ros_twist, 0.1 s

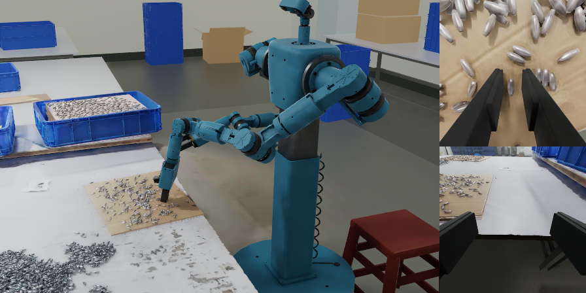R 384 -421 77, 93 0 -36, 1 -100 2, 72. L 548 -36 15, 19 -9 -98, -43 -90 0, 18. Camera 942 1677 861, -32 -88 -34, -94 34 0

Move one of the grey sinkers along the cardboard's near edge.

right_twist: {linear: {x: 0.000, y: 0.000, z: 0.000}, angular: {x: 0.00, y: 0.00, z: 0.00}}
right_gripper: {position: 0.072}
left_twist: {linear: {x: -0.008, y: 0.009, z: 0.007}, angular: {x: 0.02, y: 0.03, z: 0.11}}
left_gripper: {position: 0.017}
